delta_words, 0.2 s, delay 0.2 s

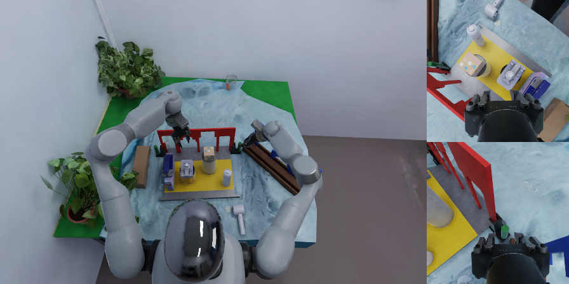R 187 1277 830, -41 86 30, 60 0 80, 43. L -137 1098 703, 15 99 -7, -75 7 -66, 43. Camera 1397, 1 84 55, 100 -1 0

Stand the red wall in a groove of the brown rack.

R right 3 tipaway 0 open 1 L left 3 down 4 away 44 tipnear 4 ccw 17 tipright 6 open 1
